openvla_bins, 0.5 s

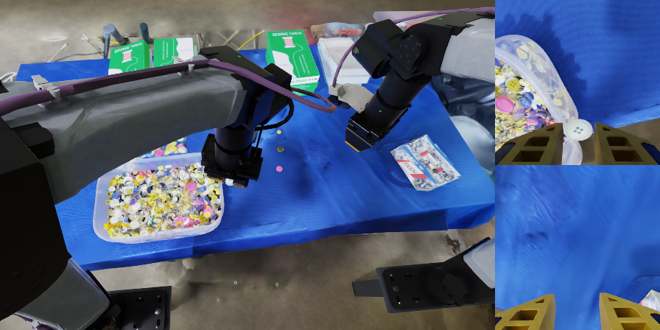R 242 -56 556, -4 45 89, 72 -60 34, 26. L -33 27 504, -9 50 86, 97 25 -4, 18. Camera 552, 4 -45 -89

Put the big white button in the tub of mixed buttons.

73 122 134 129 116 103 73 89 156 125 128 135 142 15
